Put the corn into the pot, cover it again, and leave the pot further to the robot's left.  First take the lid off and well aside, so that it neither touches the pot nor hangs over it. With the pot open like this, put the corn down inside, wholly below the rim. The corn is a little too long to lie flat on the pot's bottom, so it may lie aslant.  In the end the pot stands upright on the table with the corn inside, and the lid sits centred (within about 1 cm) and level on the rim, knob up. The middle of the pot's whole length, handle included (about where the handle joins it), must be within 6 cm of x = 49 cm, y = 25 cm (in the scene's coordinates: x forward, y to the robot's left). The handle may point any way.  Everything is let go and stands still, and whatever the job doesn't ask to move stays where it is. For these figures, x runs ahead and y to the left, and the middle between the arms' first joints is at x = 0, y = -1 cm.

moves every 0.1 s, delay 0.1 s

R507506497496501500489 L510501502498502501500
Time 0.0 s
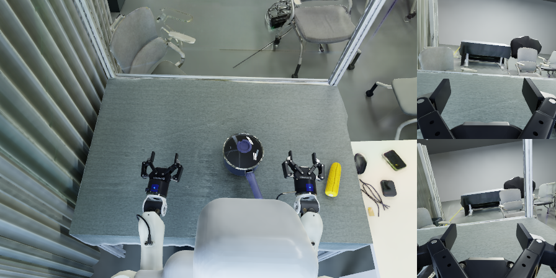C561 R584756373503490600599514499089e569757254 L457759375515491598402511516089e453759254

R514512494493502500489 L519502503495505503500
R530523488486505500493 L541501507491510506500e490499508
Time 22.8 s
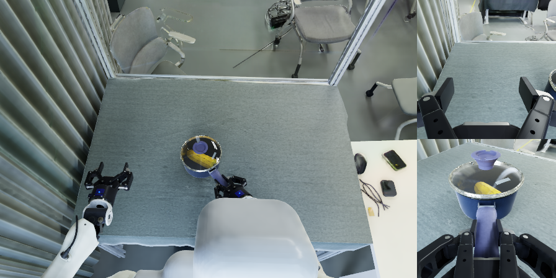C561 R506782355450548572583503556031e573755262 L417743355504531595400501504082e390723241

R439487509503484502490
R439487509503483502490
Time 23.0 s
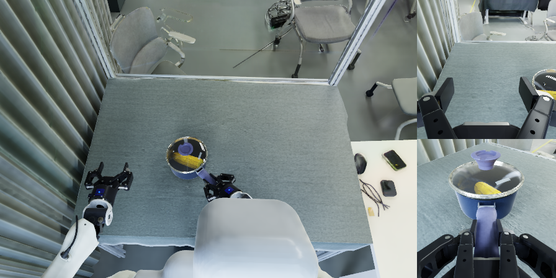C561 R492782356440548564574503568031e566753270 L417743355504531595400501504082e390723241

R439487508503483503490
R445490507503486502490
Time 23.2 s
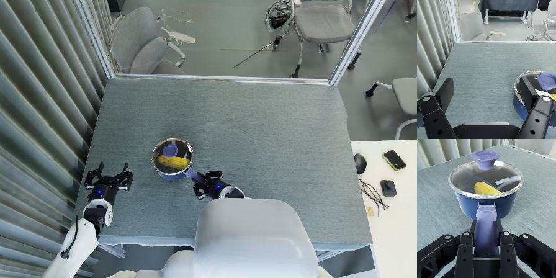C561 R480782357432548556565503576031e561751277 L417743355504531595400501504082e390723241

R451494507502488502490
R466502506501491501490e478482526
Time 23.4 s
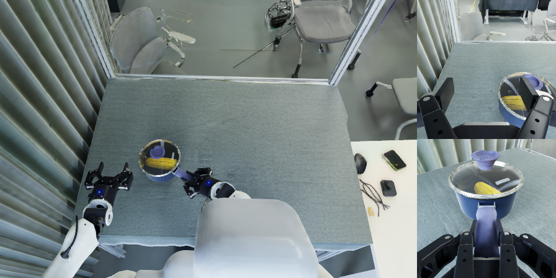C561 R470783358427547549557503582031e555748283 L417743355504531595400501504082e390723241

R478507505501495500490e484484521
R489505506
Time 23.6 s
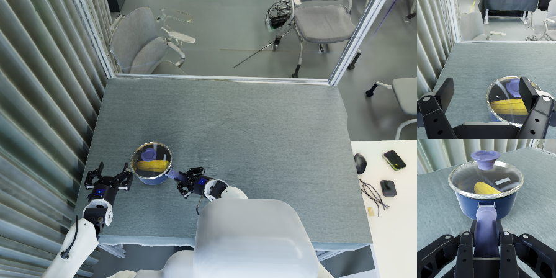C561 R464785359424547545552503585031e551745287 L417743355504531595400501504082e390723241

R495505503
R498502501
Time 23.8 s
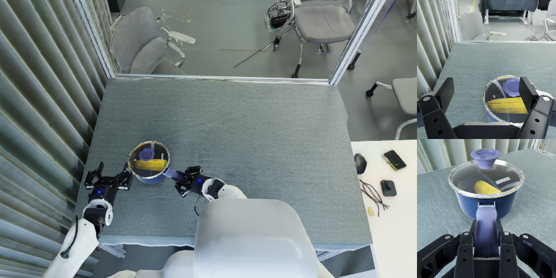C561 R463786359424547545552502586031e549743289 L417743355504531595400501504082e390723241

hold
hold
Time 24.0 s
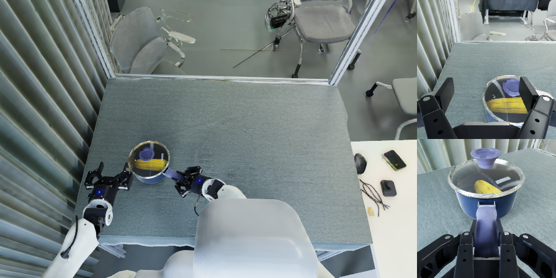C561 R462787360424547545552502586031e548743289 L417743355504531595400501504082e390723241

hold
R500499501500499499520
R500499501500499499520
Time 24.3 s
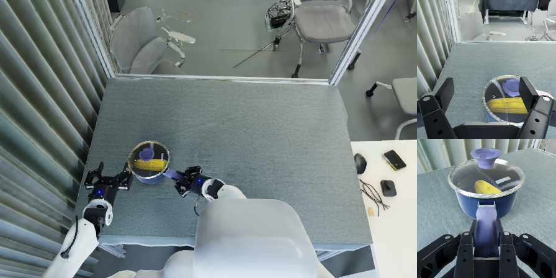C561 R462787360424547545551502586032e548743289 L417743355504531595400501504082e390723241

R500499500500500500517
hold
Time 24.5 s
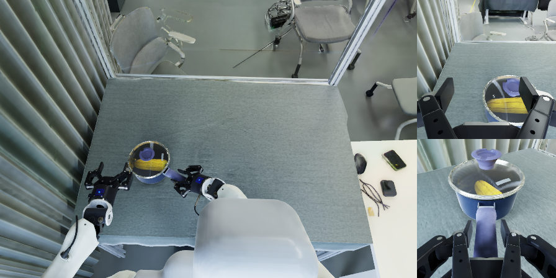C561 R462787360424547544551502586048e548743290 L417743355504531595400501504082e390723241

hold
hold
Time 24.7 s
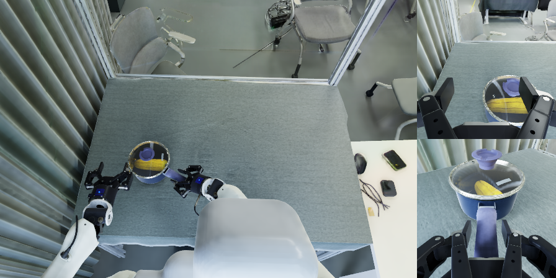C561 R462787360424547544551502586049e548743290 L417743355504531595400501504082e390723241

hold
R501494499500500500539
R503487499500500500539
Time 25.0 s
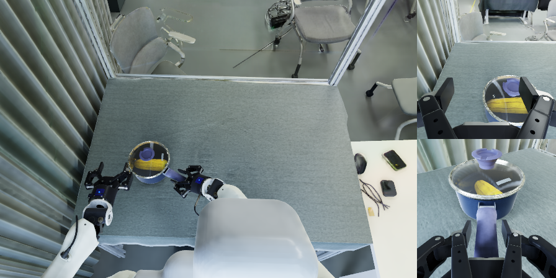C561 R462786360424547544551502586056e549743290 L417743355504531595400501504082e390723241

R508473497500500500526
R512463495500501500507
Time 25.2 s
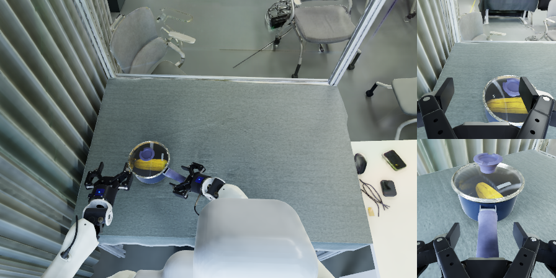C561 R463783359424548544551502586084e551744289 L417743355504531595400501504082e390723241

R517458493e530501502
R520458490e532499503
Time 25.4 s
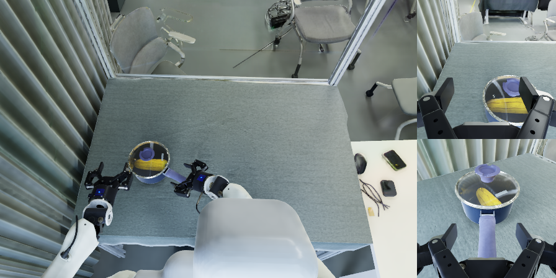C561 R465774357424548544551503586088e556744288 L417743355504531595400501504082e390723241

R519464492
R516468494
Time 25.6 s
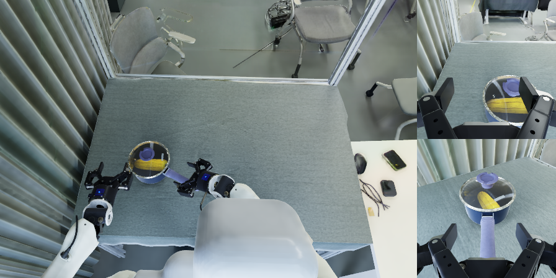C561 R468768355424548544551503586088e561744289 L417743355504531595400501504082e390723241

R512479496
R507487498
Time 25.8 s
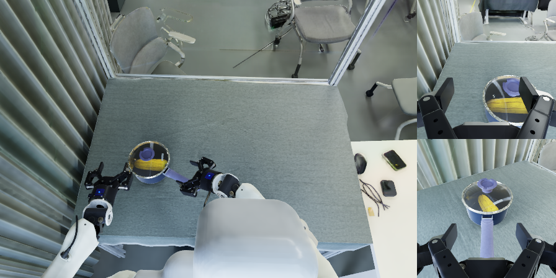C561 R472760353424548544551502586088e565744289 L417743355504531595400501504082e390723241

R503495499
R502498500
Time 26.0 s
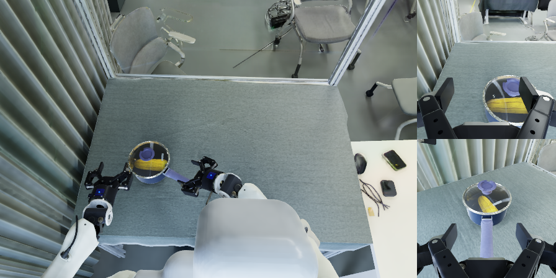C561 R473759353424548544551502586088e566744289 L417743355504531595400501504082e390723241

Re504498503
hold
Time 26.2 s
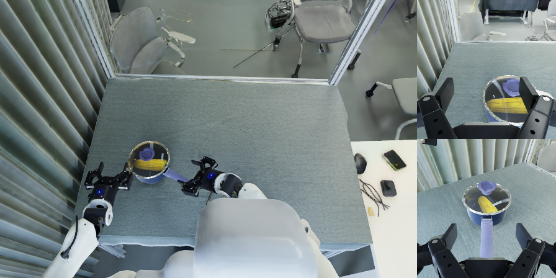C561 R473758353424548544551502586088e566744289 L417743355504531595400501504082e390723241

hold
hold
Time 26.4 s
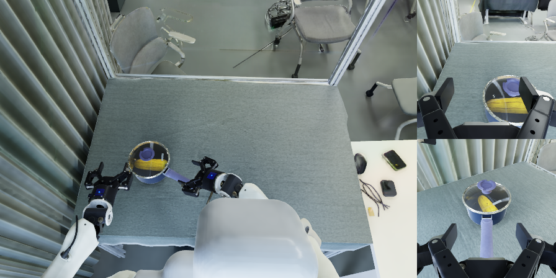C561 R473758353424548544552502586088e567744289 L417743355504531595400501504082e390723241

hold
hold
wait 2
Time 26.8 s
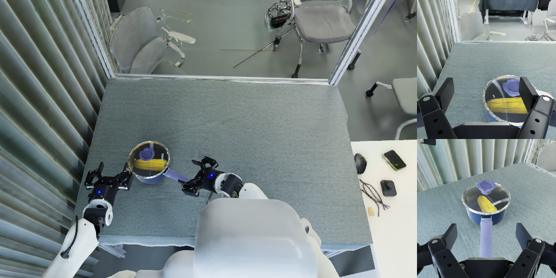C561 R473758353424548545552502586088e567744289 L417743355504531595400501504082e390723241

hold
hold
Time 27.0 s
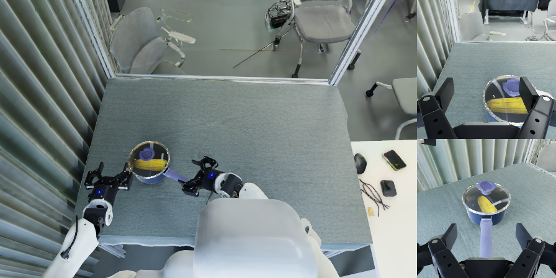C561 R473758353424548545552502586088e567743289 L417743355504531595400501504082e390723241

hold
hold
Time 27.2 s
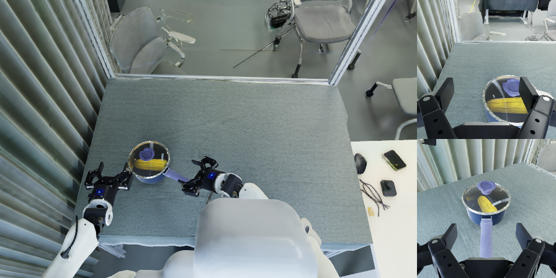C561 R473758353424548545551502586088e567743289 L417743355504531595400501504082e390723241

hold
hold
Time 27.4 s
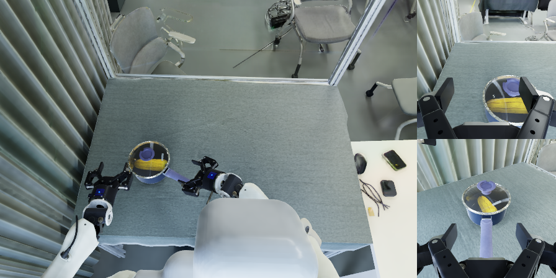C561 R473758353424548545552502586088e567743289 L417743355504531595400501504082e390723241

hold
hold
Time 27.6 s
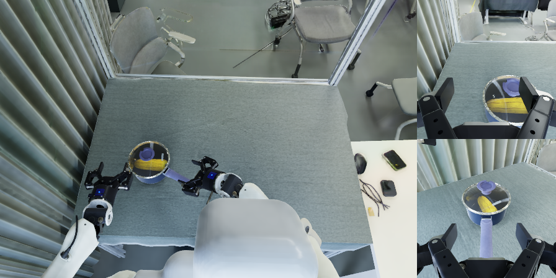C561 R473758353424548545552502586088e567743289 L417743355504531595400501504082e390723241

hold
hold
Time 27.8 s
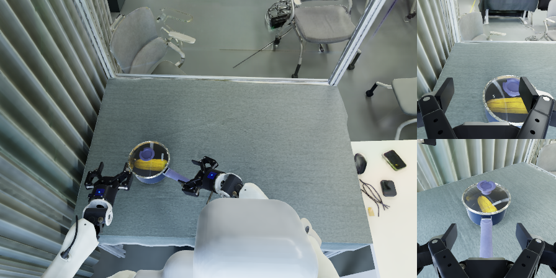C561 R473758353424548545552502586088e567743289 L417743355504531595400501504082e390723241

hold
hold
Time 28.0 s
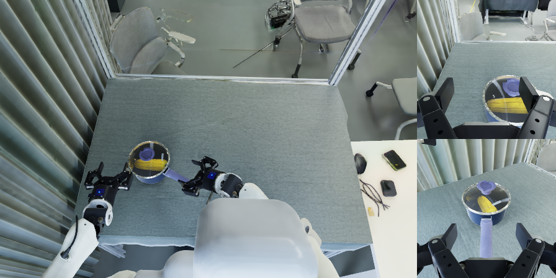C561 R473758353424548545552502586088e567743289 L417743355504531595400501504082e390723241

done
